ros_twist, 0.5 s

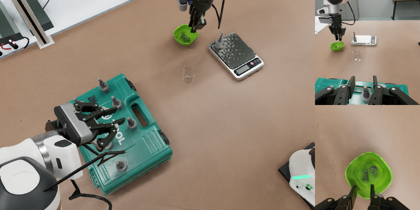R 664 -488 82, 4 12 -99, 92 -38 0, 30. L 409 -30 240, 6 -88 -47, -100 -7 0, 36. Camera 152 15 810, 36 -24 -90, -53 -85 1

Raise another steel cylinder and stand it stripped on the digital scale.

right_twist: {linear: {x: -0.009, y: 0.011, z: 0.042}, angular: {x: 0.13, y: -0.05, z: 0.07}}
right_gripper: {position: 0.052}
left_twist: {linear: {x: 0.000, y: 0.000, z: 0.000}, angular: {x: 0.00, y: 0.00, z: 0.00}}
left_gripper: {position: 0.036}
